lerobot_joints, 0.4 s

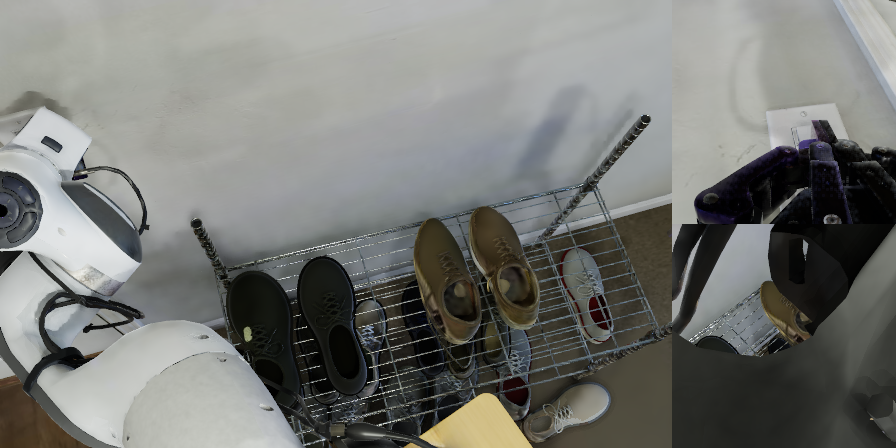R joints -7 2 15 -118 -14 154 37, 686 85 398, 58 -3 -82, 26 95 15, 1. Camera 132 -27 1256, 30 -19 -93, -54 -84 0
{"j1.pos": -6.7, "j2.pos": 1.5, "j3.pos": 14.5, "j4.pos": -118.2, "j5.pos": -13.6, "j6.pos": 154.2, "j7.pos": 37.0, "grip.pos": 1}

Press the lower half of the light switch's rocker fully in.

{"j1.pos": -6.8, "j2.pos": 6.6, "j3.pos": 14.2, "j4.pos": -117.2, "j5.pos": -17.7, "j6.pos": 159.3, "j7.pos": 41.0, "grip.pos": 0}
